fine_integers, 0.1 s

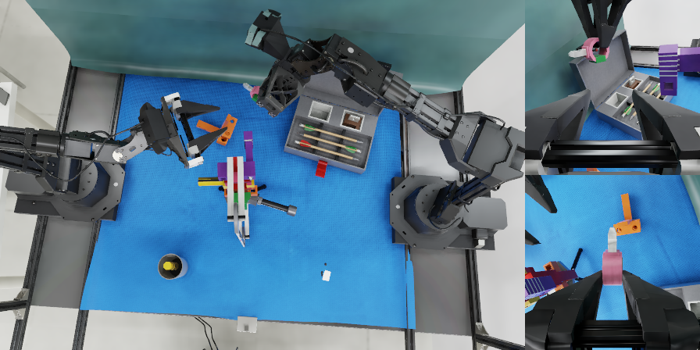R 167 -3 335, 3 53 -85, 91 -36 -20, 16. L 106 87 319, 45 -89 -11, -89 -43 -18, 39. Camera -195 -21 1047, 25 1 -97, 8 -100 1
16704,-330,33538,-22333,-14250,-4435,1591,10585,8688,31874,15878,-11858,15904,3925

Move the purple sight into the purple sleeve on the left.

13924,-2173,32479,-21587,-16836,-3473,0,9212,8232,30948,15188,-11830,14919,4040
